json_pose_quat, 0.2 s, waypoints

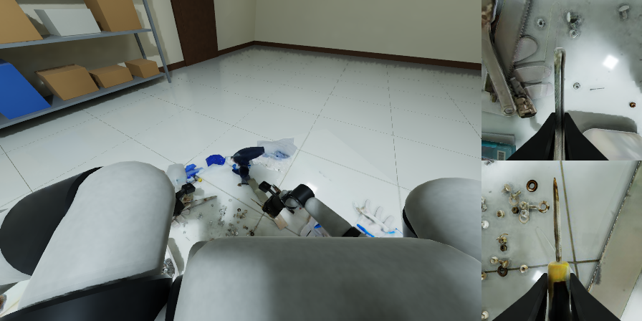R 407 -55 84, 16 46 -87, 74 -64 -20, 19. L 362 335 128, 3 -5 -100, -68 -74 2, 8. Base. Camera 64 60 759, 70 0 -71, 1 -100 0
{"right": {"position": [0.407, -0.055, 0.084], "rotation": [0.186, -0.889, -0.382, -0.168], "gripper": 0.019}, "left": {"position": [0.362, 0.335, 0.128], "rotation": [0.019, 0.932, -0.362, 0.025], "gripper": 0.008}, "base": [0.000, 0.000, 0.000]}

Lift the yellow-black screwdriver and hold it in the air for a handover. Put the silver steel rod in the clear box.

{"right": {"position": [0.409, -0.049, 0.096], "rotation": [0.251, -0.886, -0.348, -0.176], "gripper": 0.000}, "left": {"position": [0.312, 0.359, 0.128], "rotation": [0.021, 0.938, -0.345, 0.025], "gripper": 0.000}}
